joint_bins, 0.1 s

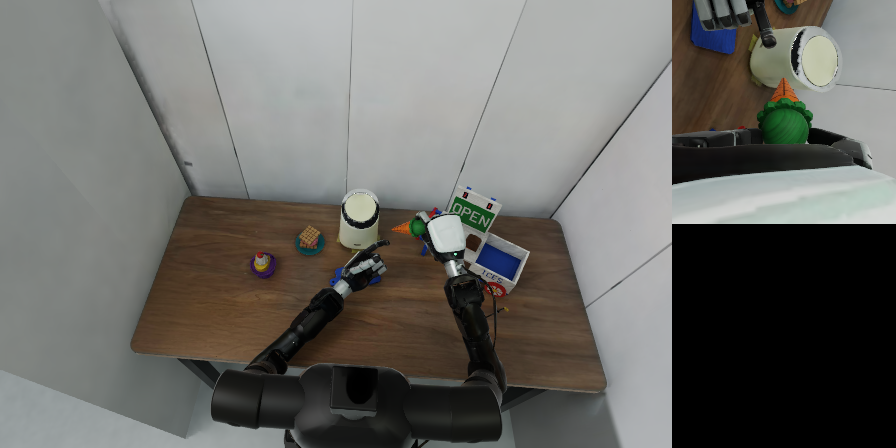R joints -22 -24 5 -30 -65 6 28, 490 -174 257, 57 40 -72, 60 39 70, 41, tips -43 125 171, -42 191 164, -32 123 100, -54 126 97, -74 129 93. L joints -21 7 -34 3 -67 4 3, 434 -66 209, 2 -51 86, 89 -37 -25, 61, tips 13 113 182, 14 196 175, 16 127 110, 35 129 106, 53 131 102. Camera -137 25 1165, 57 4 -82, 6 -100 0

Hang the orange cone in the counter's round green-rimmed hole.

122 123 128 129 128 128 141 0 128 128 128 128 128 128 128 128 128 128 128 128 128 128 128 131 138 129 116 130 130 131 184 128 128 128 128 128 128 128 128 128 128 128 128 128 128 128
